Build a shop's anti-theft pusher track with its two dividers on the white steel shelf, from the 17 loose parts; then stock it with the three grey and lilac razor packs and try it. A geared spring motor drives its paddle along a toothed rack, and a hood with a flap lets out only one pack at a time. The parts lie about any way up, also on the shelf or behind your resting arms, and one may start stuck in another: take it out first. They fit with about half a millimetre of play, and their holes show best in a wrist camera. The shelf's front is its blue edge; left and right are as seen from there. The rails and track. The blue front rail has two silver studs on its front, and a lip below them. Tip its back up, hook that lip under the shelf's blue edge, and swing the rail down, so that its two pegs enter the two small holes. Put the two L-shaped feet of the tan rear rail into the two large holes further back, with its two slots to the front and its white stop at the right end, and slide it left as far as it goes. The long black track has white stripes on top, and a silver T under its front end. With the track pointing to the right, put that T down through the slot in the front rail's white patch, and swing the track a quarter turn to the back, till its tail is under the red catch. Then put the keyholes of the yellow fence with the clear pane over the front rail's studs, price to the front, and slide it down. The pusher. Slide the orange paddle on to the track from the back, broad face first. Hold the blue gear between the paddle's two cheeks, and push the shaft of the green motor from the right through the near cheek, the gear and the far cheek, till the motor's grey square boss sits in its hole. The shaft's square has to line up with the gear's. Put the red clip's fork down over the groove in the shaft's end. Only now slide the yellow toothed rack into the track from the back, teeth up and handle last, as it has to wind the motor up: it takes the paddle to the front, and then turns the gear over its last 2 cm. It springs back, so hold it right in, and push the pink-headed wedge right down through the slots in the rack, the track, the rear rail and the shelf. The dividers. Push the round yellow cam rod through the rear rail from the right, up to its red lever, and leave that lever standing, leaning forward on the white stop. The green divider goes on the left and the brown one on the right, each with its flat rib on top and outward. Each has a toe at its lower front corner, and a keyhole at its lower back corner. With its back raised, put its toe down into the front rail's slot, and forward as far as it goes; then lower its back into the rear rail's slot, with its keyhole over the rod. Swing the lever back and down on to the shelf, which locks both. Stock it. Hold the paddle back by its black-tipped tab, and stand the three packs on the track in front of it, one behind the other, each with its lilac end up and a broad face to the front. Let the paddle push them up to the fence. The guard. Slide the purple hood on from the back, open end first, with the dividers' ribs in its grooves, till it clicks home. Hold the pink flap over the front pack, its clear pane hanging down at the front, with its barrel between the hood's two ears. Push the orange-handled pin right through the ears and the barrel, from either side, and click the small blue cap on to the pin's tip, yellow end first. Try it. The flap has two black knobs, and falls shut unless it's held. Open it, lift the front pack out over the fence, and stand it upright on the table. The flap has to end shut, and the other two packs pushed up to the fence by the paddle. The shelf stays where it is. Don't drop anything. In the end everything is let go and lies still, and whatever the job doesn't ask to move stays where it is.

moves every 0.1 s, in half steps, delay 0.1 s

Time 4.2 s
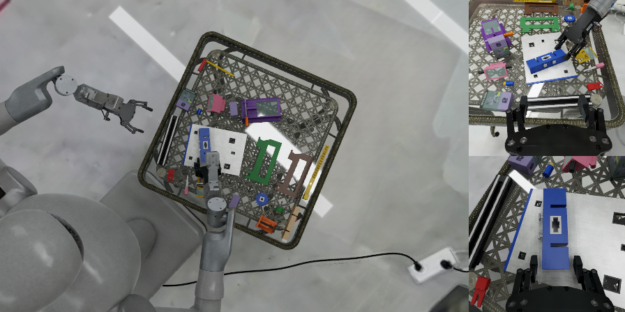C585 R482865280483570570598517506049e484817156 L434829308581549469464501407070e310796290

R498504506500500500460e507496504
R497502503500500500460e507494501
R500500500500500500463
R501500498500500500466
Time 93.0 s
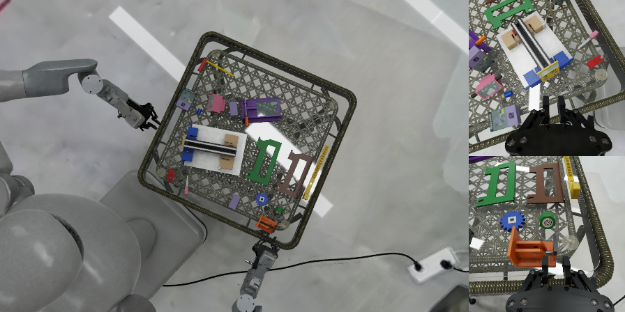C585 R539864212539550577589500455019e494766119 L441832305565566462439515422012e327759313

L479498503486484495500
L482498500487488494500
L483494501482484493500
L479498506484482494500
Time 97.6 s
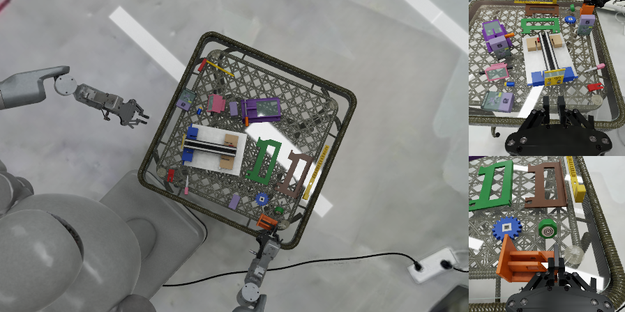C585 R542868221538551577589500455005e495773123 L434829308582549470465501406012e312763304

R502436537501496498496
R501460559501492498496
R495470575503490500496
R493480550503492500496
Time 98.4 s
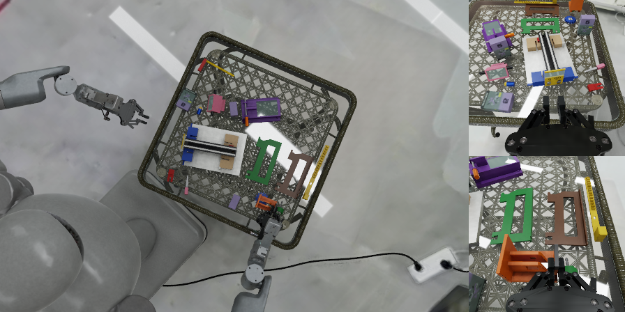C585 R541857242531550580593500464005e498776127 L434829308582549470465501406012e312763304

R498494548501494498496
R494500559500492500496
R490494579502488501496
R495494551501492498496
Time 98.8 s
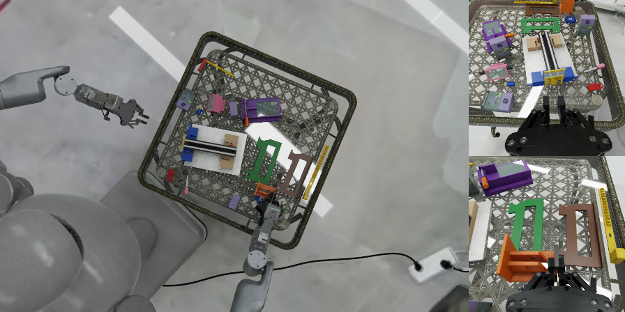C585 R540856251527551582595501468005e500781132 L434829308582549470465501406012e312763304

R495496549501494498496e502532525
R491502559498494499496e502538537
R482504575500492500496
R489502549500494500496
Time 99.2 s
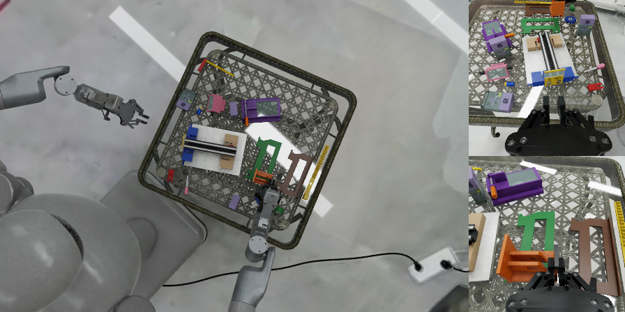C585 R538856265523551583596500473005e501788140 L434829308582549470465501406012e312763304

R488500548501494498496
R485504556500492500496
R476504567500490500496
R486500546501494498496
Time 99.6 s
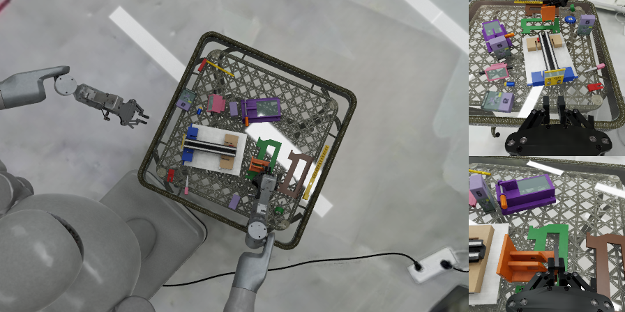C585 R536856274519550584597501477005e502792147 L434829308582549470465501406012e312763304

R480502533500496500496
R476504524
R473504524498496499496
R476502521
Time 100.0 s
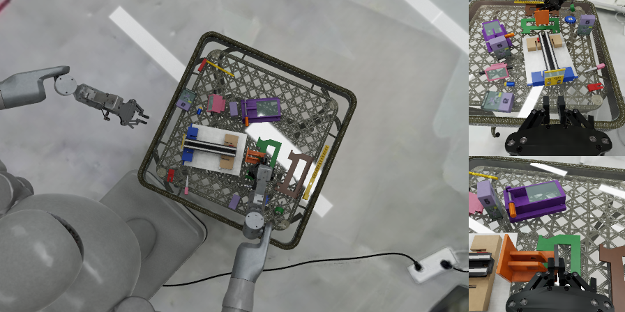C585 R532857281518550585598501479005e502794153 L434829308582549470465501406012e312763304

R481502515
R484502512
R485502511500496500496
R486502509
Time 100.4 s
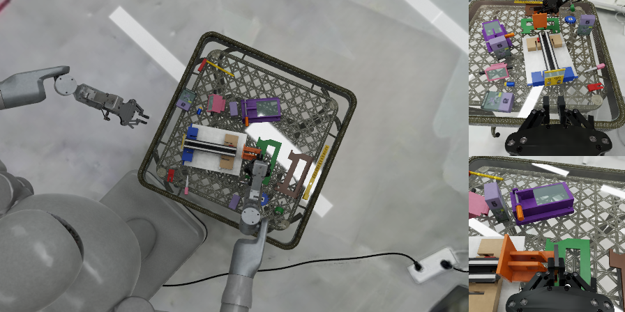C585 R528857284516550585598501481005e502795155 L434829308582549470465501406012e312763304

R490502505
R489502501
R489502501
R489504501
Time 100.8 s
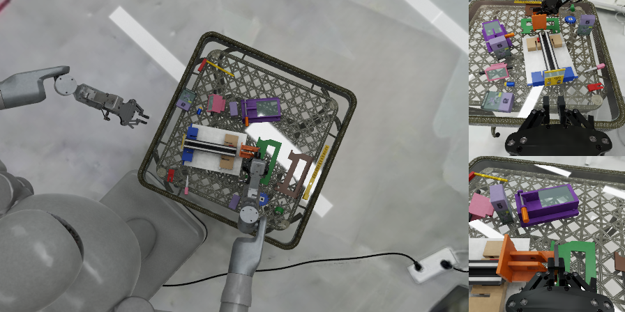C585 R527856285516550585598501481005e502796155 L434829308582549470465501406012e312763304

R493506499
R493504499
R496504499
R496504499
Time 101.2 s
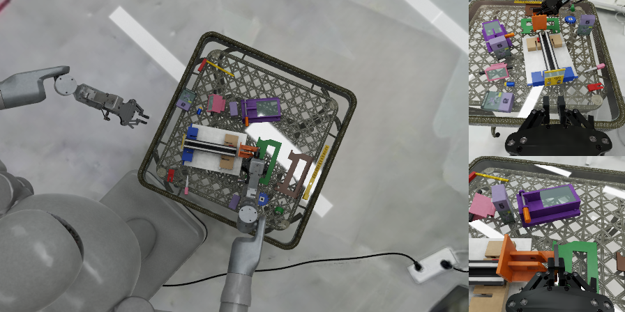C585 R526856285516550585598501481005e502796155 L434829308582549470465501406012e312763304

R497504497
R497504497
R497504497
R497504497
R496504499
R498504499
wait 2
R497504495501500498506
R494504492
R492504491
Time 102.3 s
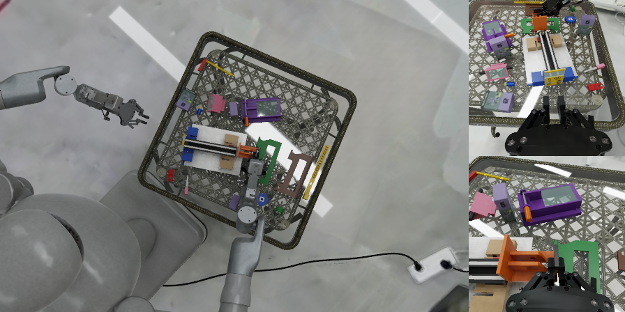C585 R525857284516550585598501482005e502796155 L434829308582549470465501406012e312763304

R495502493
R495502496
R494500498
R494498500
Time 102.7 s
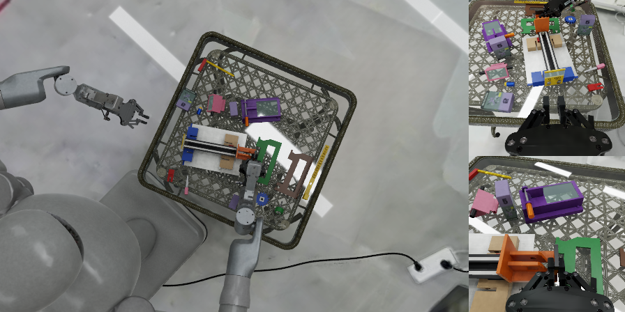C585 R524858284516550585598501482005e502796154 L434829308582549470465501406012e312763304

R494500500
R492500501
R489500501
R487500502
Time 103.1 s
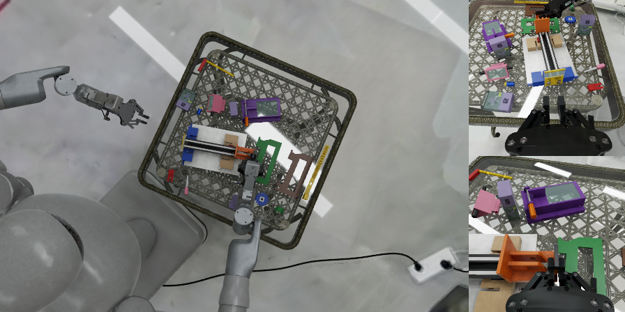C585 R523857284516550585598500482005e502796154 L434829308582549470465501406012e312763304

R485502502
R485502502
R482502503
R480502504
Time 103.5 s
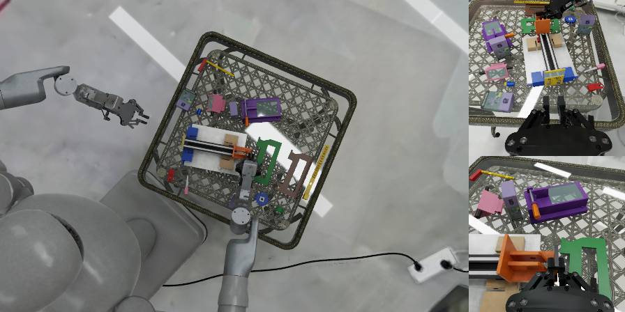C585 R521857284516550585598500481005e501796154 L434829308582549470465501406012e312763304

R483502504
R482502503
R480502504
R482502503
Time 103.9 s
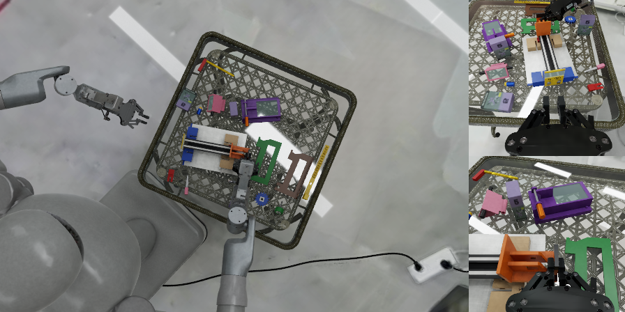C585 R519857285516550585598500481005e501797154 L434829308582549470465501406012e312763304

R483502501
R480502504
R483502504
R482502503
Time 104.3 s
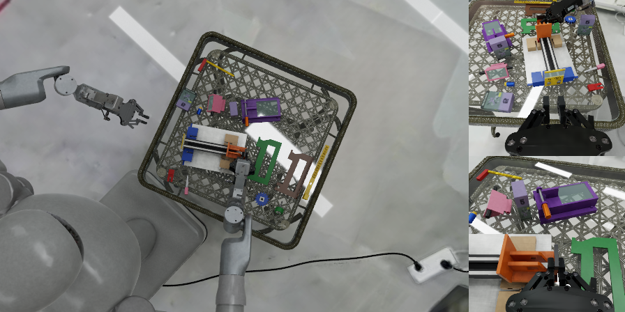C585 R516857285516550585598500481005e501797154 L434829308582549470465501406012e312763304

R482502503
R483502504
R483502504
R482502503
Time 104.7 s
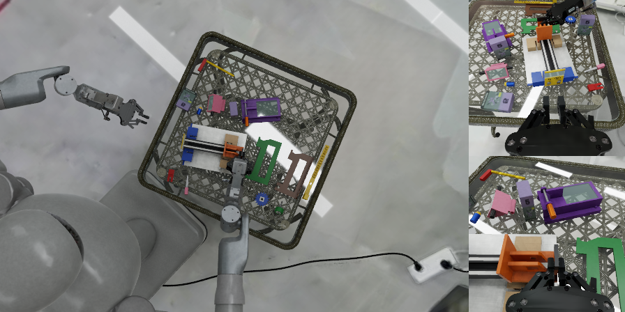C585 R514857286516550585598500481005e501798154 L434829308582549470465501406012e312763304

R479502503
R482502503
R482502503
R482502503
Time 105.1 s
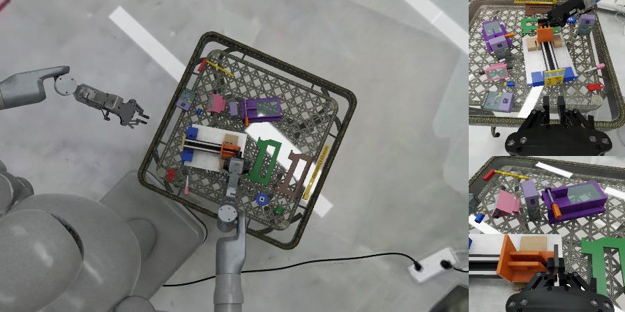C585 R511857286516550585598500481005e500798154 L434829308582549470465501406012e312763304

R482502503
R483502504
R483502504
R482502503
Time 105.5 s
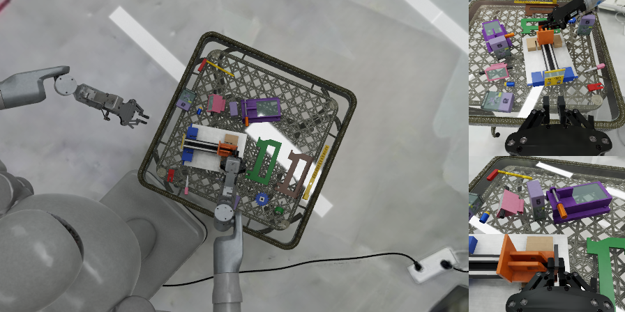C585 R508857287517550585598500481005e500799155 L434829308582549470465501406012e312763304

R478502504
R482502503
R482502503
R479502503
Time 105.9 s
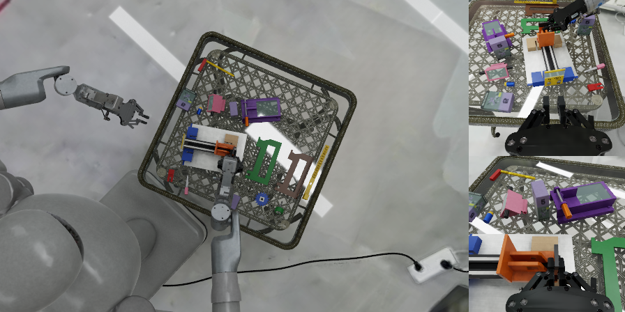C585 R505857287516550585598500481005e499800155 L434829308582549470465501406012e312763304

R482502503
R483502504e492512501
R482502503e492514501
R482502503
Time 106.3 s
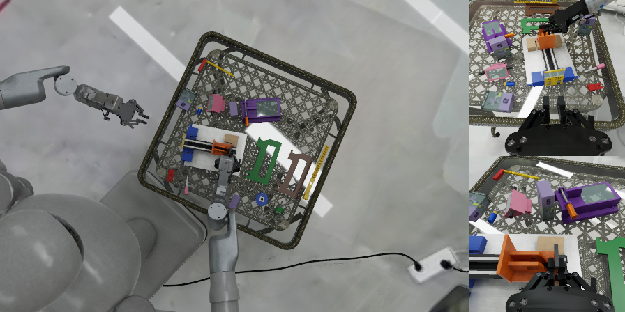C585 R503857288516550585598500481005e499801155 L434829308582549470465501406012e312763304

R479502503
R485502502
R482502503
R482502503
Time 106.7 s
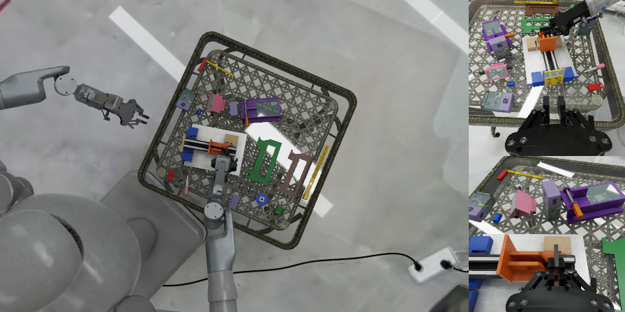C585 R500857288516550585598500481005e498802156 L434829308582549470465501406012e312763304

R480502504
R482502503
R486502501
R489502501
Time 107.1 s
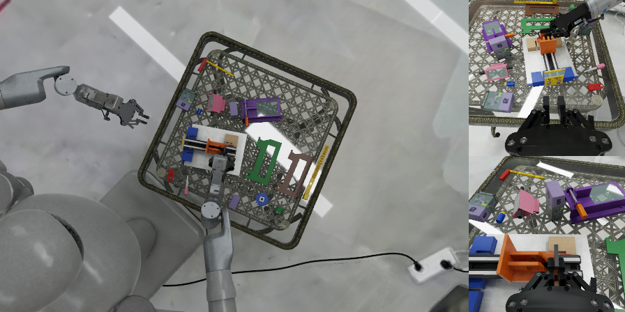C585 R498857289516550585598500481005e498803156 L434829308582549470465501406012e312763304

hold
hold
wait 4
R500502500500500500514
R500502500500500500509
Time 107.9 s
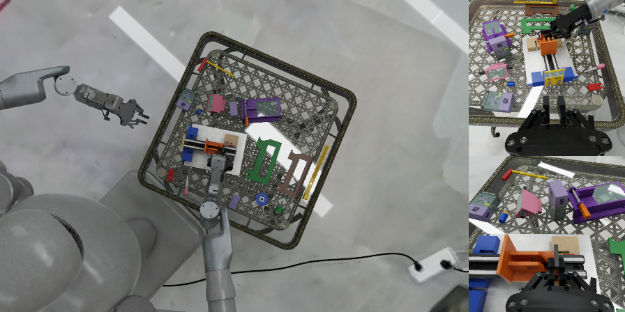C585 R497857289516550585598500482006e497803156 L434829308582549470465501406012e312763304

R503500500500500500505
R504498501
R504498501
R504498501
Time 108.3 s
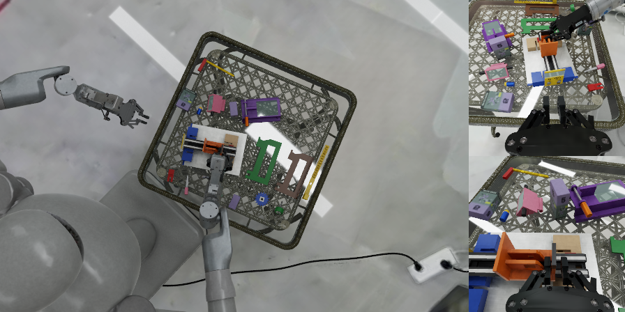C585 R497858289516550585598500482014e498803155 L434829308582549470465501406012e312763304

R504498501
R504498501
R504490493
R500480484
R496464468
R494456455
R522464450487506502540
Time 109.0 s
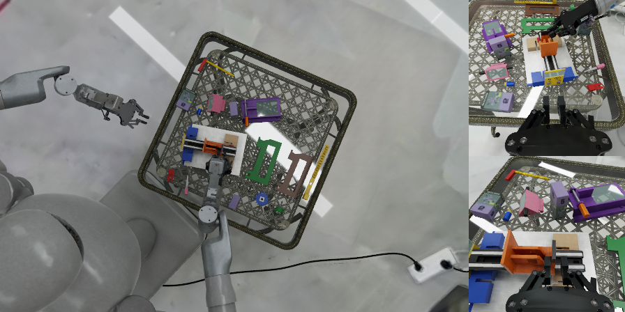C585 R496853284516550585598500482014e498801152 L434829308582549470465501406012e312763304

R549480450475510505540
R541480475486508501539
R541490477486508501520
R547508464475510505509
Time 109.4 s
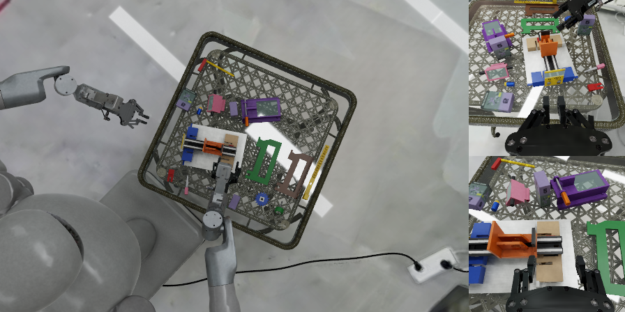C585 R502850276518561577597500477059e500795148 L434829308582549470465501406012e312763304

R546500474483508501500
R546500471482508503500
R551510457473512506500
R548500470482510503500e502498501
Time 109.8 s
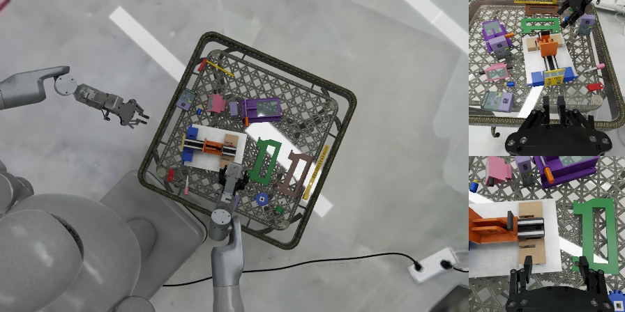C585 R510853269520573565596499472064e502793148 L434829308582549470465501406012e312763304

R540498469483508504500e500500500
R542506455476510509500
R537502466483510507500
R540496466483510507500
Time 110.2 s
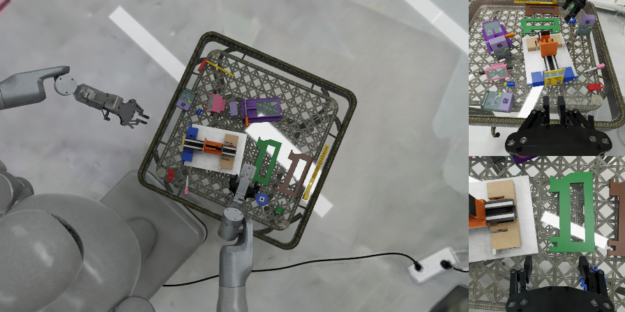C585 R519854260521584551594498466064e503791149 L434829308582549470465501406012e312763304

R542502449475512510500
R536496465485510505500
R529498467486508507500e514470505
R527506454480508511500e518464507
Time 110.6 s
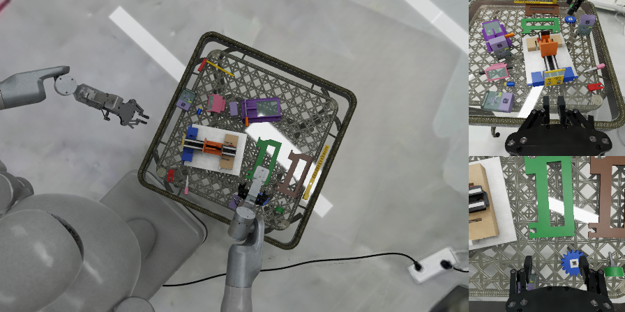C585 R524855253518590539592498461064e504790150 L434829308582549470465501406012e312763304

R538502456481508507500
R524510476490506505500
R512520484493504505500
R505524488496502505500e509482505
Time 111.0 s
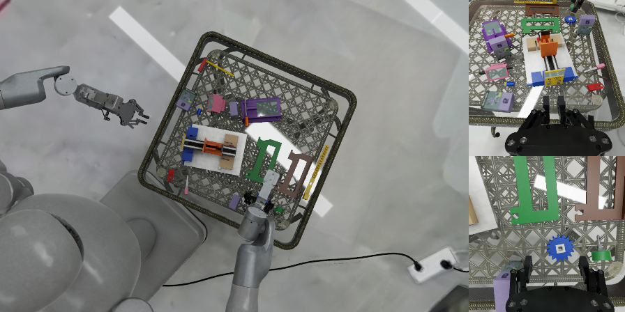C585 R529857246515595528590499457064e506785151 L434829308582549470465501406012e312763304

R504520490496502505500e509476505
R512510489
R508508494499502502500
R507512492497502500500
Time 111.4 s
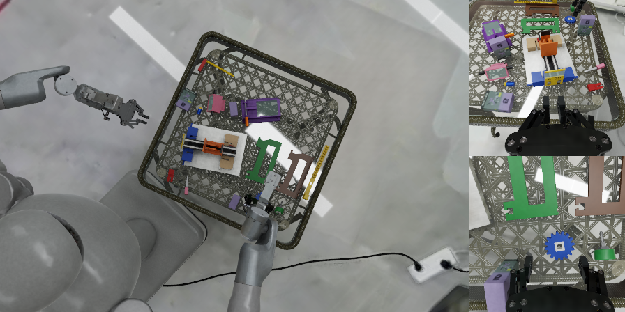C585 R529862244512596525590500456064e507783152 L434829308582549470465501406012e312763304

R508512491496502502500e508482507
R504512493e509478508
R507502498
R506498500
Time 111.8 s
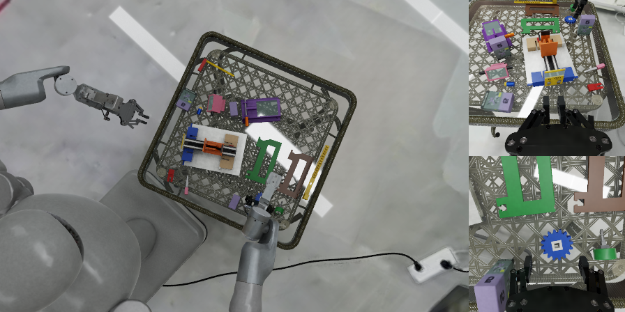C585 R529864242511597523590500456064e508781153 L434829308582549470465501406012e312763304

R503498500
hold
hold
hold
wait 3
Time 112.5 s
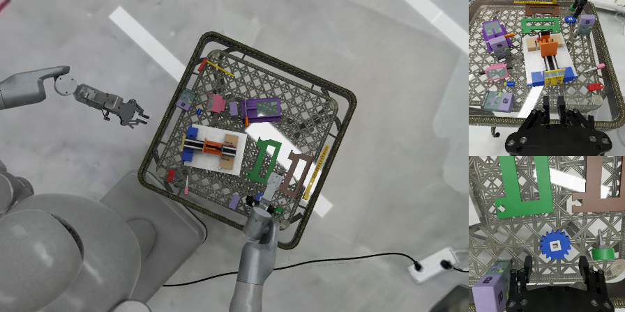C585 R530864242511597523590500456064e508781153 L434829308582549470465501406012e312763304

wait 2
R503514505
R506526508499502502500
R503526505
R502522504
R502522504e505492512
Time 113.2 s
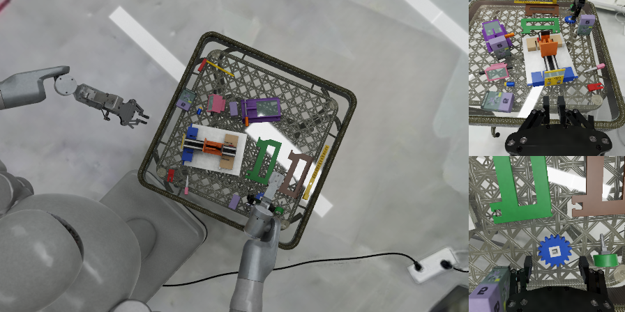C585 R531868243511597523589501455064e508781155 L434829308582549470465501406012e312763304

R500518503e505488512
R502510504
R502512507
R500516506
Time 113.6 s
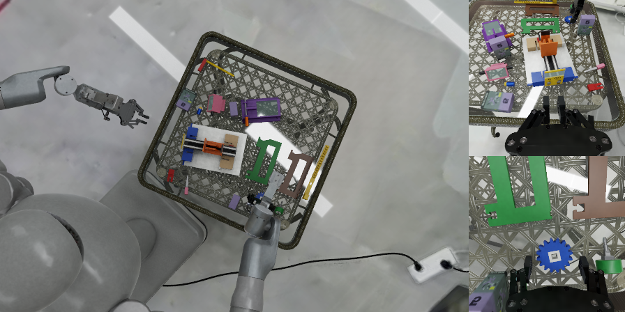C585 R531871244511597523589501455064e509781156 L434829308582549470465501406012e312763304

R500512503
R500510503
R500512503e505488510
R500510500498498499460e505488510
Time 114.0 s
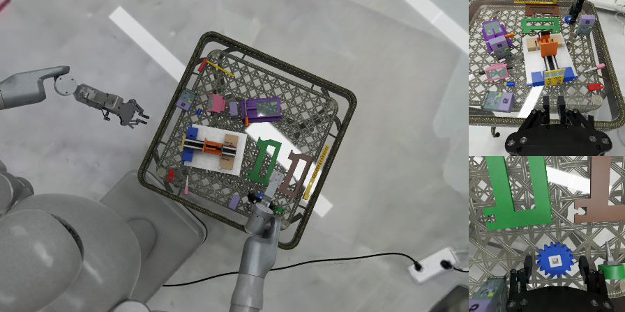C585 R531873244511597523589501455064e509781157 L434829308582549470465501406012e312763304

R502500501498498499460
R502498504501500498460
R499500502500500500460
R499500502500500500460
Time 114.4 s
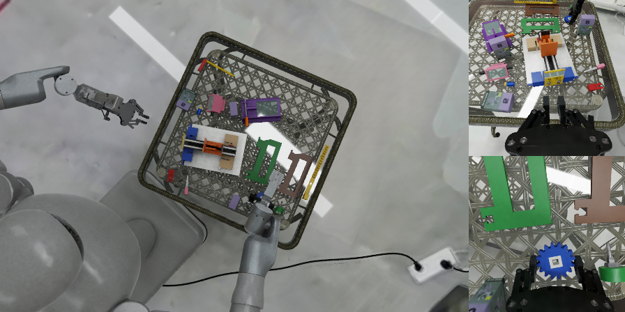C585 R532873245512597523589500455051e509780158 L434829308582549470465501406012e312763304

R497502500500500500460
hold
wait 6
R496466505501498498490 L512472508488498511510
R493432508503496500490 L522446514476494519510
